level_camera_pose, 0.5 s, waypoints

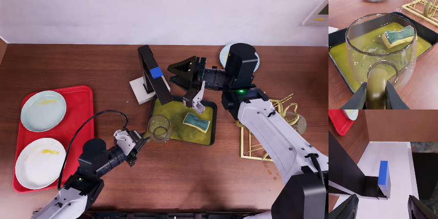R 24 441 282, -96 14 24, -13 -99 5, 47. L -69 596 126, 72 38 58, 64 -4 -77, 17. Camera 707, 0 93 36, 100 0 0
R506610320404514524487401505047 L483649282572538558564496423017

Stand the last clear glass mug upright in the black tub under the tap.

R506610320404514524487401505046 L484646283573536558562499422000
